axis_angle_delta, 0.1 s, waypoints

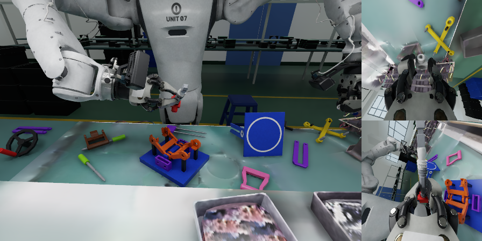R 431 6 231, -3 98 -21, 56 -16 -81, 16. L 316 578 151, 17 9 -98, -98 15 -15, 30. Camera 844 18 394, -87 0 -49, 0 100 0

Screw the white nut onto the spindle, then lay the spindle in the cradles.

right position: 0.5 -0.4 0.7; rotation: -0.33 -0.81 0.49 9.3; gripper: 0.0
left position: -2.4 -2.0 -0.2; rotation: -0.47 0.10 0.88 9.7; gripper: 0.0
